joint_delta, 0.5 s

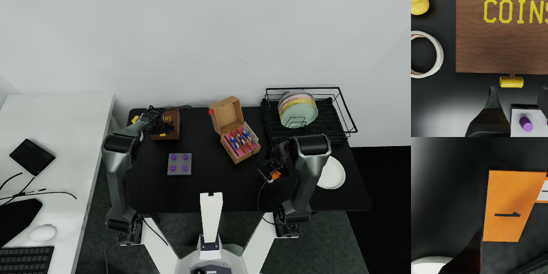R joints 3 108 -32 -47 16 -73, 254 -335 52, 11 -21 -97, 87 50 -1, 79. L joints -13 122 -78 6 36 -19, 443 210 113, 25 1 -97, -2 -100 -1, 49. Camera -167 10 1078, 51 -2 -86, -5 -100 -1

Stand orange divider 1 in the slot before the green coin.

R494516498475491523501 L500500500500500500501
